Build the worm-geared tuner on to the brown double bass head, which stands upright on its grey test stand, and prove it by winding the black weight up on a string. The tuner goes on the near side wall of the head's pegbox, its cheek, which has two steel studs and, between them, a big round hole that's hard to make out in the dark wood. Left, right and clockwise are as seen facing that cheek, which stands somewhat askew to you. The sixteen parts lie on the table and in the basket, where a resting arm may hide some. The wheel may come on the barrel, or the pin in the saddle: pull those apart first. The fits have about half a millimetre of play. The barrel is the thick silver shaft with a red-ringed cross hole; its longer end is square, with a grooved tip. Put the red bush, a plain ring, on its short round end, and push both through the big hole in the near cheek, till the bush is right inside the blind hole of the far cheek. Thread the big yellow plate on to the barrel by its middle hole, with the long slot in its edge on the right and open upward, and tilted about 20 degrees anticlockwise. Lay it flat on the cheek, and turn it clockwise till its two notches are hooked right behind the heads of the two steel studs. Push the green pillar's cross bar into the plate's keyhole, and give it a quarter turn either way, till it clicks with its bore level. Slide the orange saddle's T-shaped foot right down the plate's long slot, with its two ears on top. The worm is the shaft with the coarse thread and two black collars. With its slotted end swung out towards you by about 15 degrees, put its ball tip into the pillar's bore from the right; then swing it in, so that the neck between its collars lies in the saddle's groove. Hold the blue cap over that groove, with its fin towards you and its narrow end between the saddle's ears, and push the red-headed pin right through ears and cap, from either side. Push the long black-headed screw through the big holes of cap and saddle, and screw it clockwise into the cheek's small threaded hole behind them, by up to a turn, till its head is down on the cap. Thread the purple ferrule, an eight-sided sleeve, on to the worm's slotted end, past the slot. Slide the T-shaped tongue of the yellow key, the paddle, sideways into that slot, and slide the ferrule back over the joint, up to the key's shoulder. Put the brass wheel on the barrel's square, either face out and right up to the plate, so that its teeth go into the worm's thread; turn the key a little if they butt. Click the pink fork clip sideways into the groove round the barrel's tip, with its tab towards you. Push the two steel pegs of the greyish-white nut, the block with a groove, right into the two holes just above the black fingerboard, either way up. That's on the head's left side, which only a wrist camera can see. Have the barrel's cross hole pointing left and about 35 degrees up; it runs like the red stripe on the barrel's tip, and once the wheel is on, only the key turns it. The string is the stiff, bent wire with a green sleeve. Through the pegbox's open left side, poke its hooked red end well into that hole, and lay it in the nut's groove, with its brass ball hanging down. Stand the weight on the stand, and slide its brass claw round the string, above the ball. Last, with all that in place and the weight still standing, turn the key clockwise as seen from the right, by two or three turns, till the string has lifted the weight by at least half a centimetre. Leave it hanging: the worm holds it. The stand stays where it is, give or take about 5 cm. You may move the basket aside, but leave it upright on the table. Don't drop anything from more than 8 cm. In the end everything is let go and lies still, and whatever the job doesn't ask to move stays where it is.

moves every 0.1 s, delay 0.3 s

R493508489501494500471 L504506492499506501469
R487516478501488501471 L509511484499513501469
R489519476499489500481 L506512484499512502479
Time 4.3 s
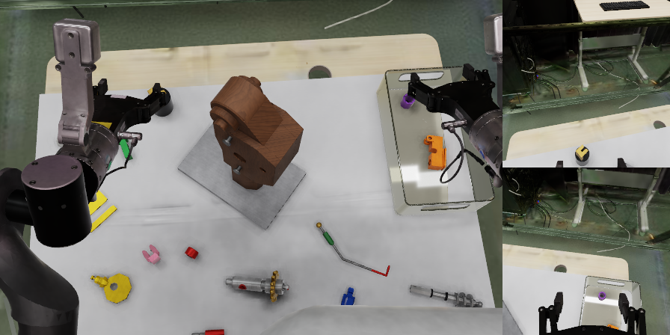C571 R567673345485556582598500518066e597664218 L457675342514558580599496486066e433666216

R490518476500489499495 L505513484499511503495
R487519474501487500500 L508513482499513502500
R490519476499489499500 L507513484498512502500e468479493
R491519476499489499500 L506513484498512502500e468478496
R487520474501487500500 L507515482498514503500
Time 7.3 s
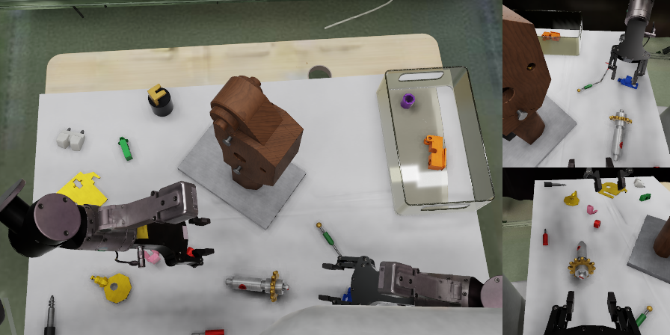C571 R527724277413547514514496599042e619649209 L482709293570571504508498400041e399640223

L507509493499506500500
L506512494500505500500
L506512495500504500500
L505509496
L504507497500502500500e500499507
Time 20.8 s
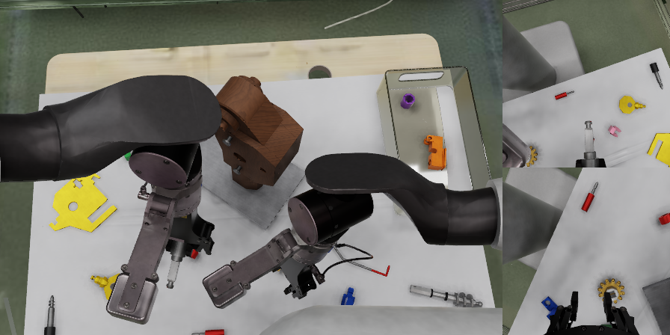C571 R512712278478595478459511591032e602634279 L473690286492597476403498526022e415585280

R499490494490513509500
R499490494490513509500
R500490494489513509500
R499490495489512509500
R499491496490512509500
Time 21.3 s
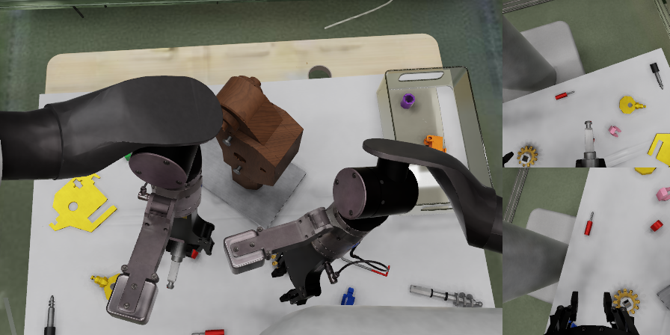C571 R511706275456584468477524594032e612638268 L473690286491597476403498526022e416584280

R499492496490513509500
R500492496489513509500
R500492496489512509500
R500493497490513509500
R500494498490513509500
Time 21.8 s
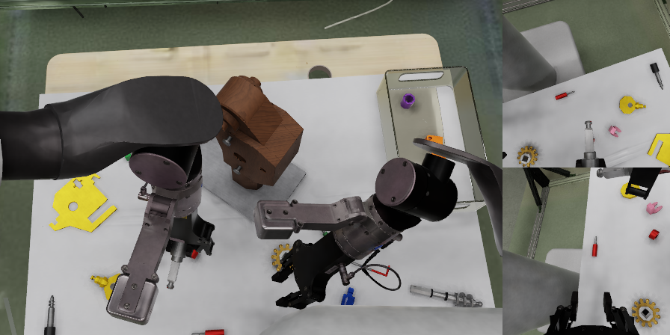C571 R509701273437570465491538592032e619640258 L473690286491597476403498526022e416584280

R501494497489512509500
R501494498489512509500
R501495499489513508500
R500495499489513508500
R500495500489512509500
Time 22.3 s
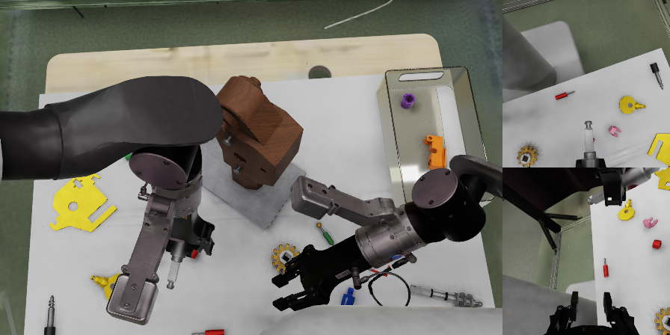C571 R509695272418549470504557582032e624642246 L473690286491597476403498526022e416584280

R501495500489512509500
R501496501489513508500
R501496500489513508500
R501496500490512508500
R501497501490512508500
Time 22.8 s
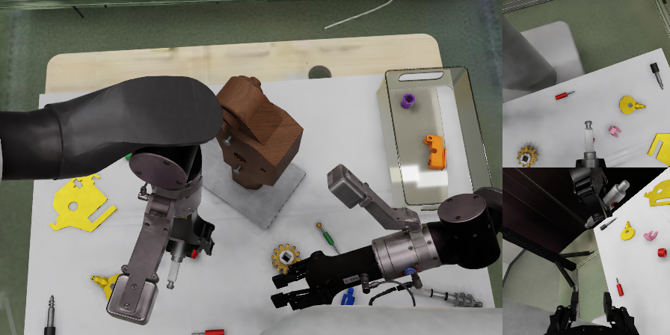C571 R508692273407531481510572569032e626642237 L473690286491597476403498526022e416584280

R500497502489512509500
R500498502489512509500
R500497502489513509500
R500497502489513509500
R500498503489512509500
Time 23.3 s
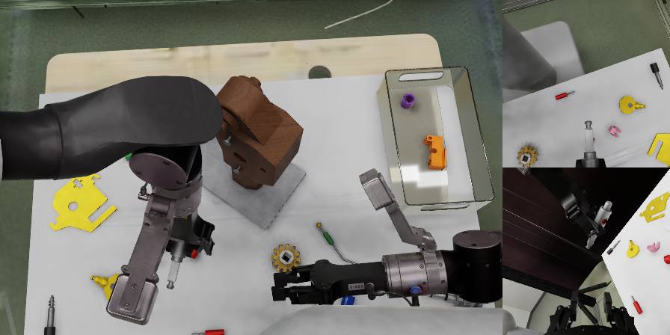C571 R508688274401513499510585552032e627643229 L473690286491597476403498526022e416584280

R499497504489512509500
R490497506490511508500
R481498508490510507500
R486498505494506505500e486513488 L515498501
R496500500498502502500e493506492 L530495501
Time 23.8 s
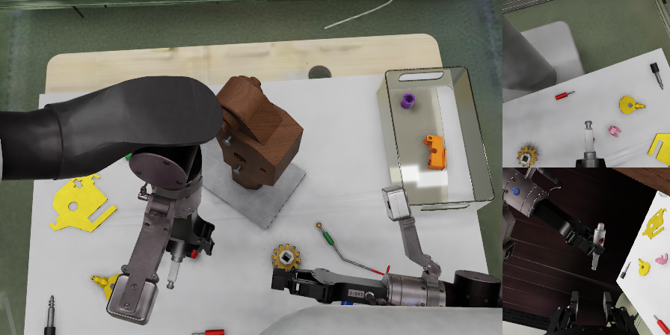C571 R506686277402499520505595532032e625645221 L473690286491597476403498526022e417583281

L528495503
L528495503
L529495503e529490512
L527495502e529488510
L513497504
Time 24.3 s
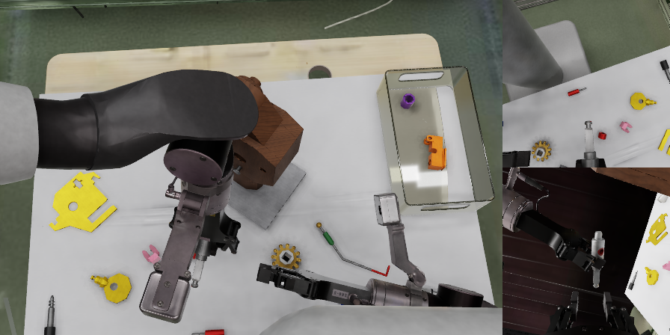C571 R503685278403496525503596527032e621649218 L484688287491597476403498526022e424582285

L512498503
L514498502
L514498502
L511498502e514492502
L509498502e513491501
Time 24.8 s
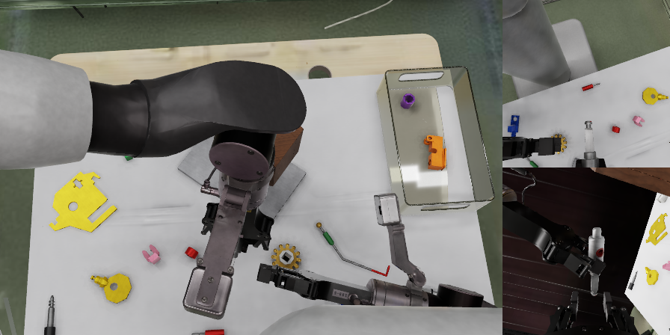C571 R503686278403496525503596527032e621649218 L495686287491597476403498526022e435579289

L506498503
L507499502
L508499502
L507499502
L504499501
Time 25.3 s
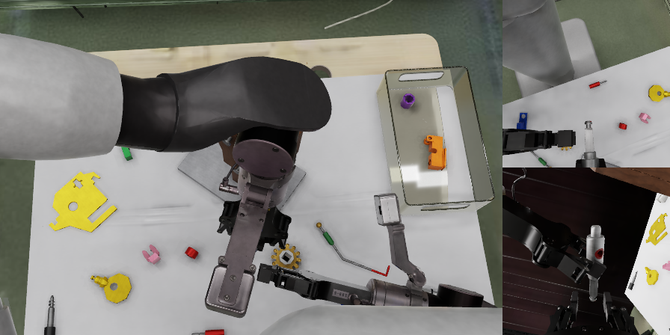C571 R503686278403496525503596527032e621649218 L499685287491597476404498526022e440577290

L502500501e505495499
Le504495499
L499499502
hold
hold
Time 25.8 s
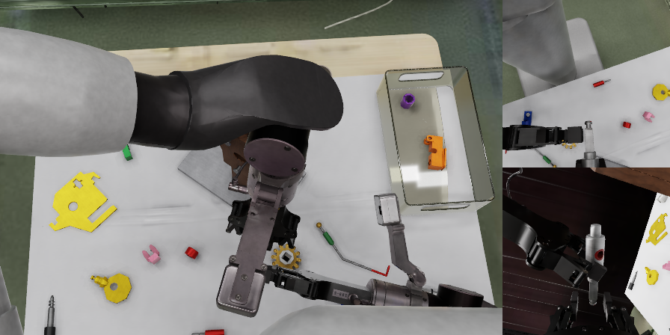C571 R503686278403496525503596527032e621649218 L501685287491597476404498526022e442577290

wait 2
R500501502500500499500
R501502504
R497501504
R493500504
R492499503
R492500502
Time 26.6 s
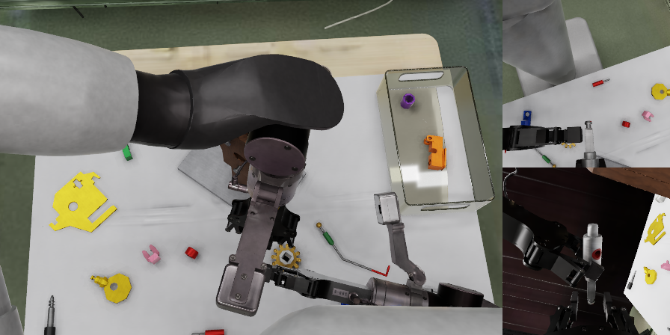C571 R502686279403497526504596527032e620650218 L501685288491597476403498526022e442576290

R492500501
R492500501
R494500501
R497500500
hold
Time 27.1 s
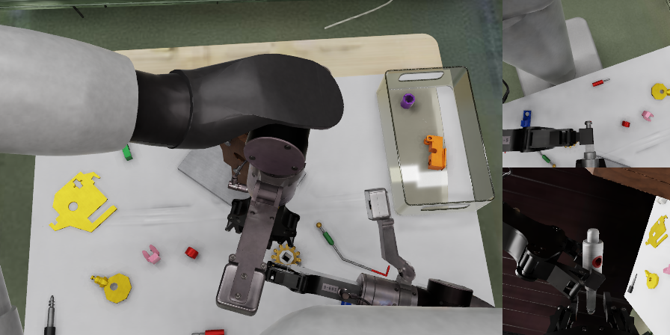C571 R499686280403497526504596527032e618651219 L501685288491597476403498526022e442576290

R499501499500500499467
R499501499500500499467
R500500499500500499479
R500500499500500499490
R500500499500499500490
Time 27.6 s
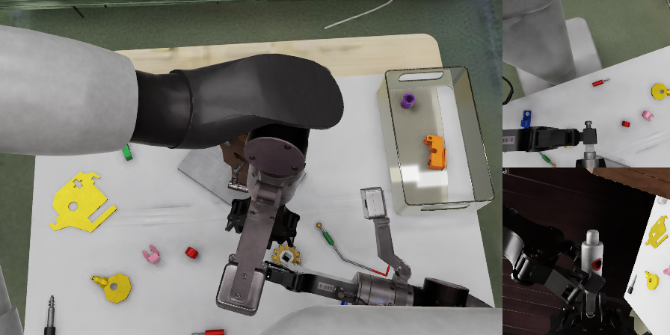C571 R498686281403497526504596527011e618652219 L501685288491597476403498526022e442576290

R500500499500499500490
hold
hold
hold
hold
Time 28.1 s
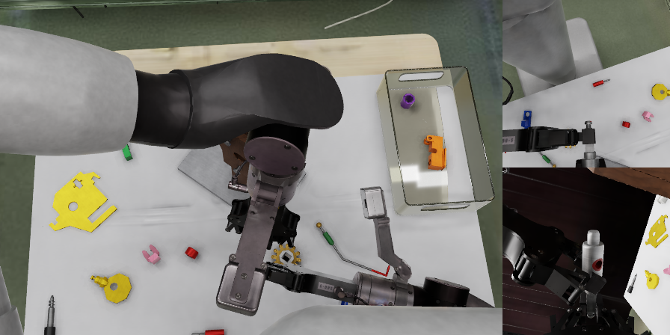C571 R498686280403498525504596527011e618652219 L501685288491597476403498526022e442576290

L500501500500500500514
L500501500500500500510
L500500500500500500508
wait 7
L499491502
L498481505
L485484510503501499509
L472492512505502498509
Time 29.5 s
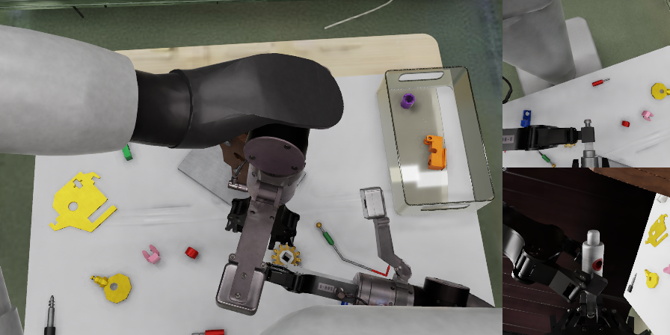C571 R498686280403498525505596527011e618652219 L500682288491597476403498526031e439575289

L469496510504502499505
L468501508503502500500
L465506509504503499500
L465508509504502500500
R499498500 L469512505503503499500
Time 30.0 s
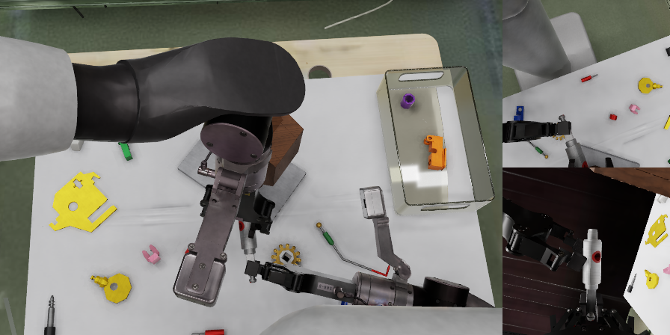C571 R498686280403498525505596526011e618652219 L490679292494598481404500529040e430573284

L470515505504504498500e464522486
L472515502503503498500e465526485
L479522499502504497500
L483528500503506497500
L484528497502506498500
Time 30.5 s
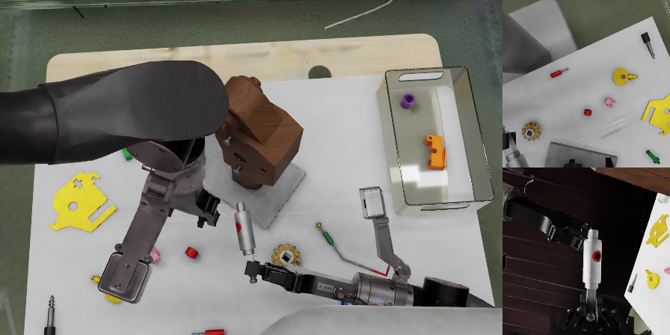C571 R498686280403497525504596527011e618652219 L472686297495600492407498537040e414580277

L492530495501506498500e488529495
L499535494501506498500e493532499
L503534493501505498500
L507532493501505498500
L510532494501506498500
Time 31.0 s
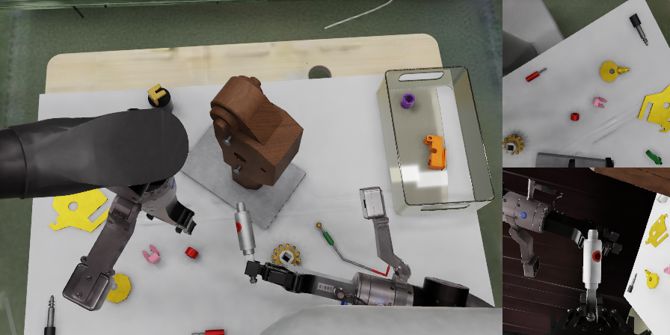C571 R498686280403498525504596527011e618652219 L467700297497600497412499547040e408591275

L510530493500505499500
L506519494
L504515496500502500500e503516501
L503516499e502517500
L503516497
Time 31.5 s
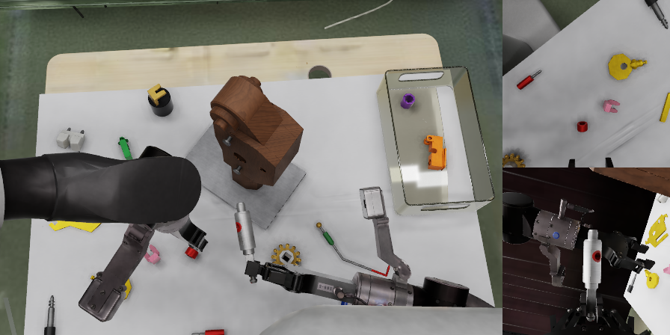C571 R498686280403498525505596527011e618652219 L471714295500600500416500554040e410601277

L504513498500501500500
L504510499
L503508499
L502508499
L501508499500501500500
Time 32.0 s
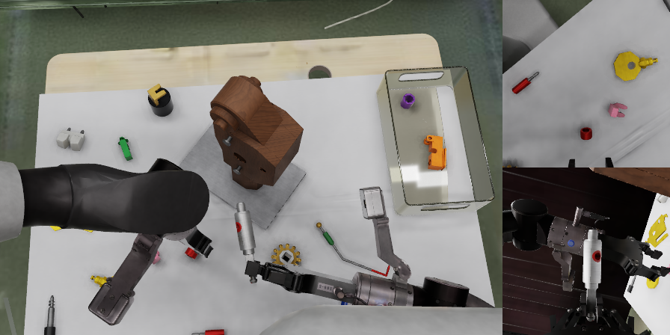C571 R498686280403498525505596527011e618652219 L473721295500600500416500555040e412606278

L501508499
L501507499
L501504499
hold
hold
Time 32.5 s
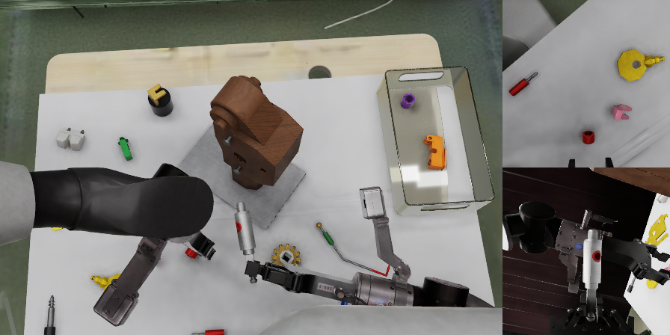C571 R498686280403498525505596527011e618652219 L473724294500600500417500556040e413608279

hold
L500503500
L500506500
L500508499
L500508499
L499507499
L499507500
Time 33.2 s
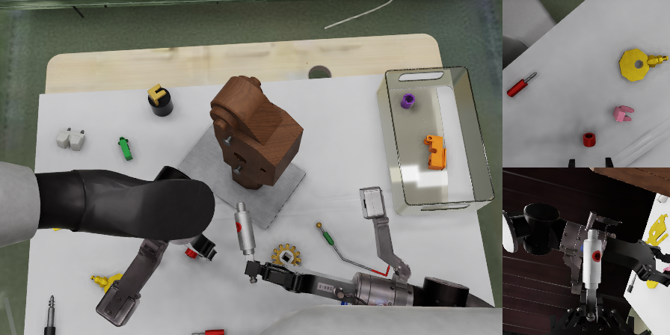C571 R498686280403498525505596527011e618652219 L473726295500600500417500556040e414610279

L500507500
L500507499e499507497
L499507499e498508497
L499507499
L499507500
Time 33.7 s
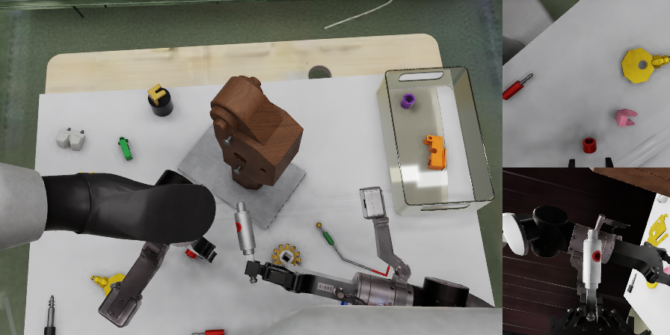C571 R498686280403498525505596527011e618652219 L473730294500600500417500556040e415612280

L500507500
L500507500
L500507499
L500507499
L500507500
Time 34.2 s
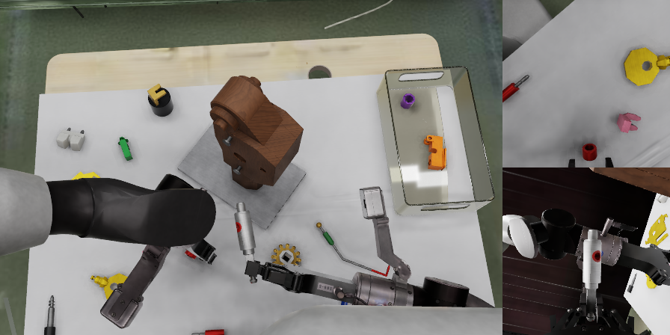C571 R498686280403498525505596527011e618652219 L473733294500600500417500556040e415615279

L500507500
L500508500
L500508499
L500507499
L500505500
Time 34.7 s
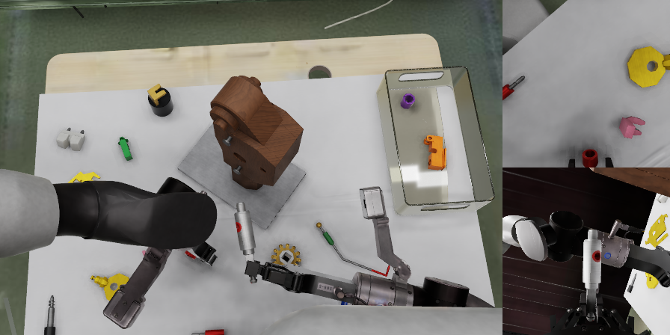C571 R498686280403498525505596527011e618652219 L473737294500600500417500556040e417617280

L500503500
hold
hold
hold
hold
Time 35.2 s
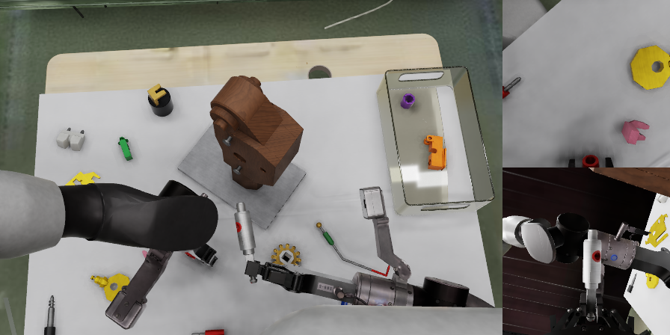C571 R498686280403498525505596527011e618652219 L473739294500600500417500556040e418618280

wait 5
L500500500500500499460
L500500500500500499460
L498500500500499500473
L499500500500499500480
L499500500500500500480
L499500500500500500480
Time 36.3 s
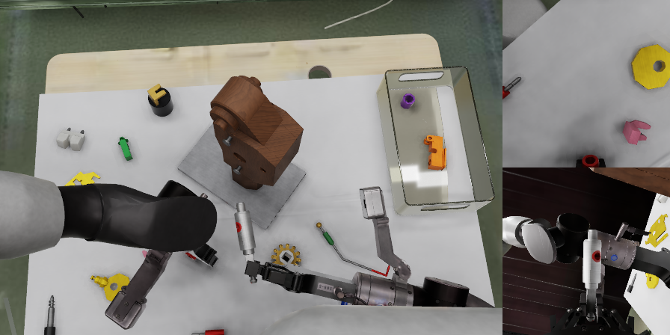C571 R498686280403498525505596527011e619651218 L473739294501600500417500556021e417618280

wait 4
R507510490497502495490
R513519480494504490490
R514519477494503490490
R513518477494503490490
R515521476493504489490
R513519477494503491490
R517518486494503490490
